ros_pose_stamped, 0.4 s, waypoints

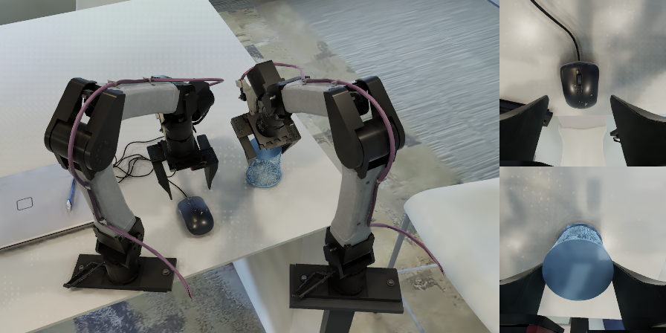R 303 -51 79, 41 24 -88, 51 -86 0, 86. L 193 117 71, 5 2 -100, 40 -92 0, 86. Camera -581 -61 938, 70 4 -71, 5 -100 0
right_pose: {position: {x: 0.3032, y: -0.0513, z: 0.0790}, orientation: {x: -0.936, y: -0.255, z: -0.234, w: 0.064}}
right_gripper: {position: 0.0856}
left_pose: {position: {x: 0.1930, y: 0.1168, z: 0.0708}, orientation: {x: -0.978, y: -0.205, z: -0.026, w: 0.005}}
left_gripper: {position: 0.0858}

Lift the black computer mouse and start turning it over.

right_pose: {position: {x: 0.3020, y: -0.0524, z: 0.0931}, orientation: {x: -0.934, y: -0.254, z: -0.243, w: 0.066}}
right_gripper: {position: 0.0870}
left_pose: {position: {x: 0.1901, y: 0.1153, z: 0.0253}, orientation: {x: -0.976, y: -0.218, z: -0.018, w: 0.006}}
left_gripper: {position: 0.0870}
